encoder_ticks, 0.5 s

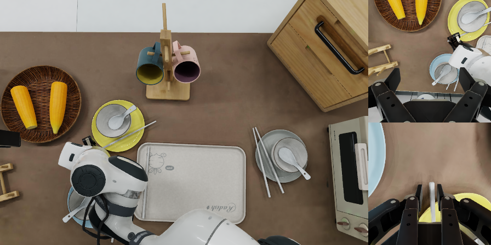R joints 37 53 20 -67 -26 136 -49, 506 287 26, 20 24 -95, 87 40 28, 25. L joints 1 -7 -3 -99 -1 91 -3, 512 389 367, 0 0 -100, 5 -100 0, 88. Camera 473 10 904, 15 -2 -99, -1 -100 2
2475,2656,2279,1280,1747,3600,1490,25,2056,1966,2018,923,2034,3086,2018,88

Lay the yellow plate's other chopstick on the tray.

2464,2606,2285,1220,1747,3622,1502,0,2056,1966,2018,923,2034,3086,2018,88
